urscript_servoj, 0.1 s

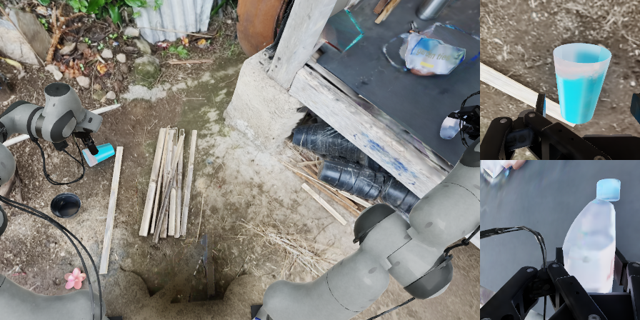R joints -40 23 -25 -64 52 99 162, 519 -843 544, 69 9 -72, -49 -67 -56, 49. L joints -128 -52 122 -94 48 118 39, 677 383 109, 2 -2 -100, 84 54 1, 86. Camera 5 11 1241, 47 -17 -87, -8 -98 15
servoj([-0.7043, 0.4006, -0.4446, -1.1099, 0.9050, 1.7350, 2.8250]) # right
rq_move(114) # right
servoj([-2.2303, -0.8989, 2.1334, -1.6364, 0.8294, 2.0590, 0.6849]) # left
rq_move(3) # left

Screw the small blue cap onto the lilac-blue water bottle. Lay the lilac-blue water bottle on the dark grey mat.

servoj([-0.7071, 0.4135, -0.4410, -1.1281, 0.9197, 1.7611, 2.7993]) # right
rq_move(232) # right
rq_move(2) # left
